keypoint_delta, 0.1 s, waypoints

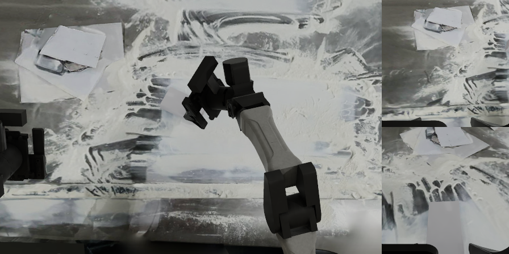R 10 1075 637, -74 54 40, 46 -2 89, 74. L -346 919 411, 2 70 72, 100 1 -3, 74. Camera 1140, 0 88 47, 100 0 0

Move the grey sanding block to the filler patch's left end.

R511465497494487507485477501 L500500500500501500500501500
